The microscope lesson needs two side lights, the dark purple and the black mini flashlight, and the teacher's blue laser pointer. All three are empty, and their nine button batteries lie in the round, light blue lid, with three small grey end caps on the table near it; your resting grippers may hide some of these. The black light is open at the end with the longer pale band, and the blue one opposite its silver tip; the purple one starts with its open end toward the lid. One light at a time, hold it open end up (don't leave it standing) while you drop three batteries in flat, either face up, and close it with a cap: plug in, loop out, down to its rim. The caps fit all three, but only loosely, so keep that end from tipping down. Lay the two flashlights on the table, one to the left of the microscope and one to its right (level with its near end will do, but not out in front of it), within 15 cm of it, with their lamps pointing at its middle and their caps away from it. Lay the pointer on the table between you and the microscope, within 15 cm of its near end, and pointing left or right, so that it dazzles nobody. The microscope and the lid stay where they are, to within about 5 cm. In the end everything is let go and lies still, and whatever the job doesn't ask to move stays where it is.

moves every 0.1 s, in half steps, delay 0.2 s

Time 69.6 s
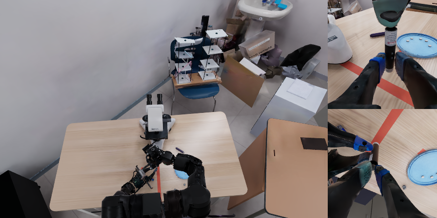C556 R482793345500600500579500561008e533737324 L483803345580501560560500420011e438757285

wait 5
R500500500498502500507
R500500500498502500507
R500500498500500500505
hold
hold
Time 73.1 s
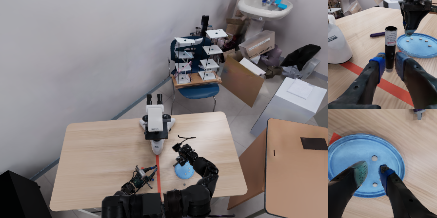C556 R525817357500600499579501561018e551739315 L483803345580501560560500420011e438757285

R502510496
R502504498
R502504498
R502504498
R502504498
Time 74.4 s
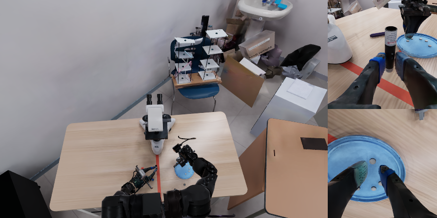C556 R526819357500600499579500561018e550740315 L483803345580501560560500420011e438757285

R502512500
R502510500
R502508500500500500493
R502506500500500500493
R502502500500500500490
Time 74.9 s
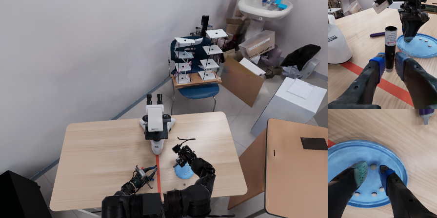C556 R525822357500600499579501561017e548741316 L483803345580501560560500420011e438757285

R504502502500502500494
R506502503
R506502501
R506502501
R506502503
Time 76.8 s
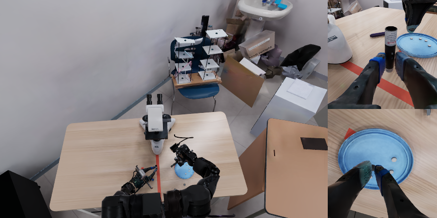C556 R520811353502600498580500560007e552739315 L483803345580501560560500420011e438757285

R411424481
R411426481
R418446485
R430470487e459484531
R447484490e467484526
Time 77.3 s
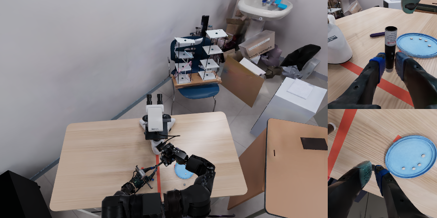C556 R499794348500600498580501560007e546737319 L483803345580501560560500420011e438757285

R461486496
R470496499
R476502499
R482506500
R484504502
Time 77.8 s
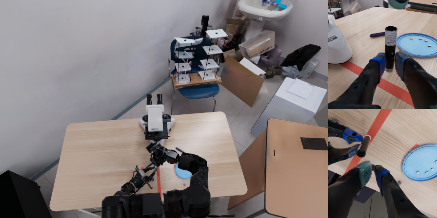C556 R486791346499600499579502561007e538736324 L483803345580501560560500420011e438757285

R486504502
R492502503
R494504503
R494508501
R490510499
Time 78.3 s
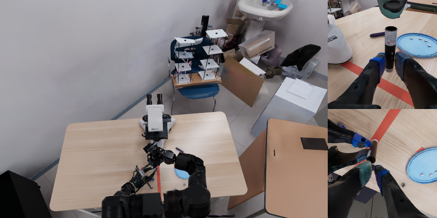C556 R483792345500600498579501561007e535736324 L483803345580501560560500420011e438757285

R494506501
hold
hold
hold
hold
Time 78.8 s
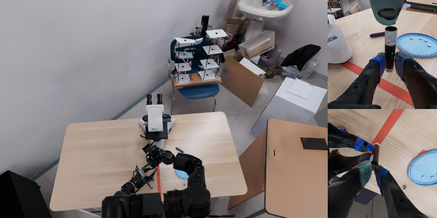C556 R482793345500600499579501561007e533737324 L483803345580501560560500420011e438757285

hold
hold
hold
R500500500500500500507
R500500500500500500507
R500500500500500500505
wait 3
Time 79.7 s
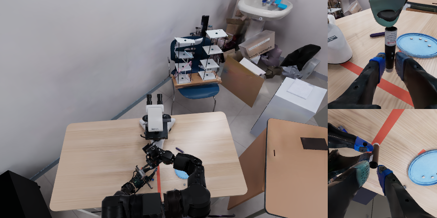C556 R482793345500600499579501561013e534737324 L483803345580501560560500420011e438757285

R530500501500500500505
R561502501500500500505
R571504502
R564514495
R559526490
R559532484
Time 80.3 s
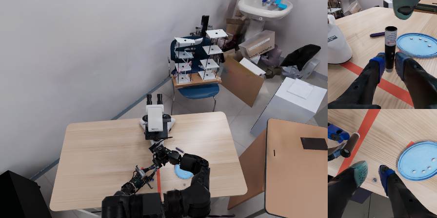C556 R492794346501600500580500560018e542737322 L483803345580501560560500420011e438757285

R563532487
R561532487
R561532487
R561532487
R561532487
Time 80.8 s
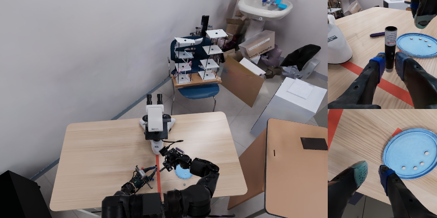C556 R507802344500600500579500561018e553737316 L483803345580501560560500420011e438757285

R563532487
R557534488
R551532490e517508470
R543528491e511510473
R536524494
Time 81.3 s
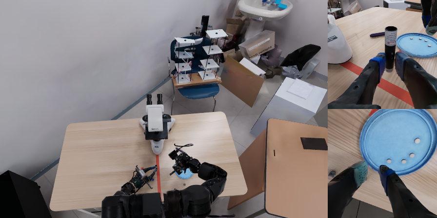C556 R521810342499600499579501562018e561737310 L483803345580501560560500420011e438757285

R528518497
R518516498
R510516499
R506518497
R504518498
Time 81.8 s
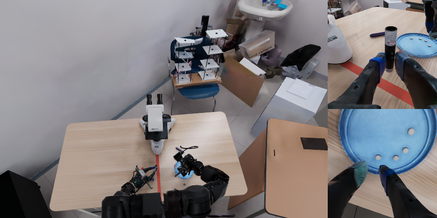C556 R527815341499600499579501561018e562738306 L483803345580501560560500420011e438757285

R500516496
R500516496
R502514496
R500508496
R500502496
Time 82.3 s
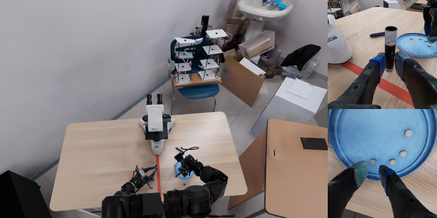C556 R528818342500600499580501560018e561739306 L483803345580501560560500420011e438757285

R500502496
R498502496
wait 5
R502506500
R502512500
R502512500
R502510500
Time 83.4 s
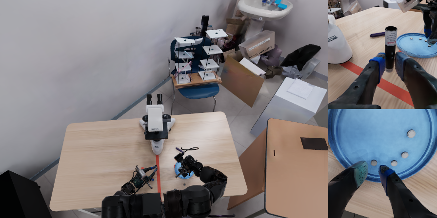C556 R528820341499600499579501561018e560739306 L483803345580501560560500420011e438757285

R502510500
R502508500500500500493
R500506500500500498493
R500502502502500500490
R500502502502500500494
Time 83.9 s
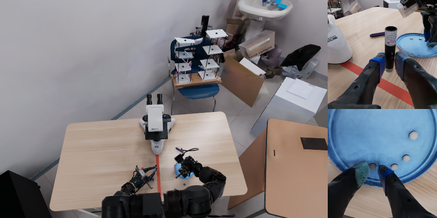C556 R528822341499600499579501561014e559740306 L483803345580501560560500420011e438757285

R504502502
R504502502
R504502502
hold
R504502502
R504502502
R504502502
R504502502
R504502502
R504502502
R504502502
R504502502
R490462503
R477422507
R443410512
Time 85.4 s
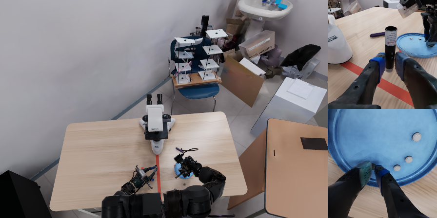C556 R528822340500600499579501561008e559740307 L483803345580501560560500420011e438757285

R418416525
R404422523
R400424521
R408426522
R408426520
